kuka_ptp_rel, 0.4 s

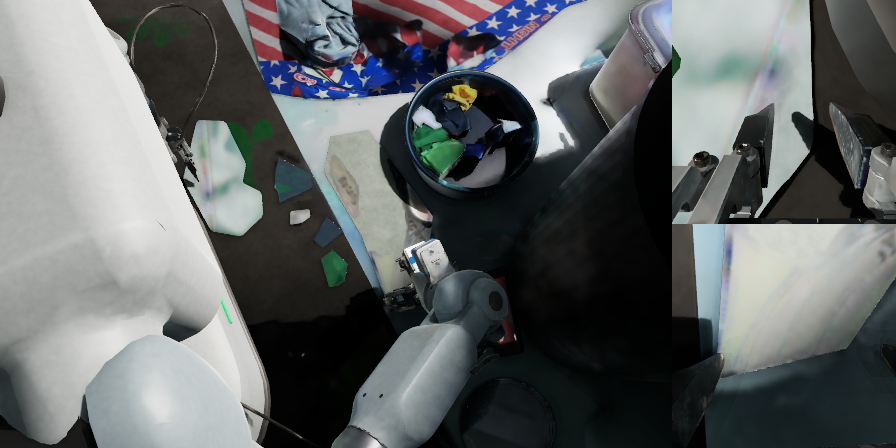R joints -52 64 -6 75 -36 -14 -62, 355 -121 12, 0 32 -95, 100 2 1, 100. L joints 113 -42 -17 -96 25 -10 27, 50 243 30, 12 -48 -87, -99 -7 -9, 36. Camera 134 -249 1103, 13 26 -96, 90 -44 0

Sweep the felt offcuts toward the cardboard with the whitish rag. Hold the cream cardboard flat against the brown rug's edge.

R: PTP_REL {A1 -1.43, A2 0.01, A3 0.19, A4 1.64, A5 -0.29, A6 -2.44, A7 0.68}
R: GRIP(100.4)
L: PTP_REL {A1 0.05, A2 0.00, A3 -0.05, A4 0.07, A5 0.01, A6 -0.22, A7 -0.05}
L: GRIP(35.8)
